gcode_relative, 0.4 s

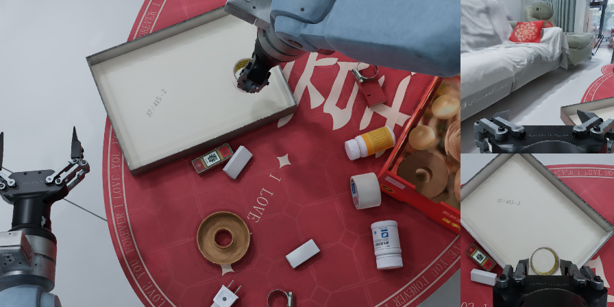R 554 -127 85, 16 19 -97, 78 -63 1, 48. L 534 198 127, 94 -17 -29, -18 -98 -1, 104. Camera 164 7 1101, 26 -7 -96, -26 -97 0

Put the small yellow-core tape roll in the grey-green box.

T1 G91 G1 X34.3 Y30.8 Z-0.2 A0.3 B-0.9 C0.5 S4.3
